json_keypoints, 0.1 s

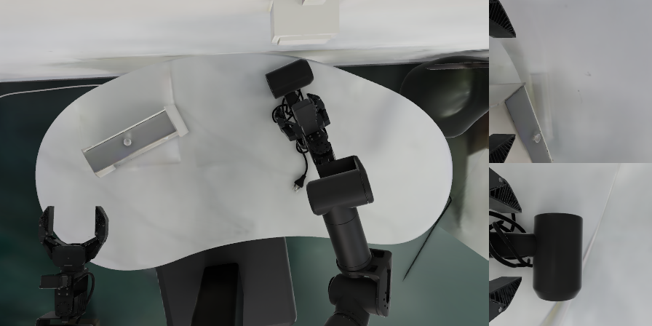R 532 -331 49, 52 16 -84, 30 -95 1, 79. L 374 235 207, 96 -12 -25, -13 -99 -4, 108. Camera 570 -206 1166, -16 3 -99, -12 -99 -1
{"right": {"points": [469.0, -349.6, 149.2, 516.9, -283.7, 48.2, 546.5, -378.0, 49.1]}, "left": {"points": [259.1, 249.5, 237.3, 365.9, 172.0, 204.4, 382.9, 298.7, 209.6]}}

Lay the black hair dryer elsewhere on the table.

{"right": {"points": [471.5, -346.3, 136.3, 520.8, -283.8, 35.9, 547.8, -369.5, 36.0]}}
